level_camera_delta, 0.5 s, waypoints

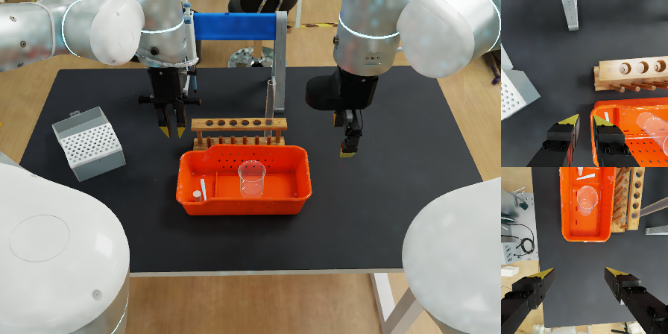R 187 638 603, 1 100 0, -2 0 100, 83. L -176 725 704, 1 99 -15, 100 -2 -7, 19. Camera 854, 0 77 64, 100 0 0

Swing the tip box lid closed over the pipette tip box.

R500500500500500500501 L330502610499565497505
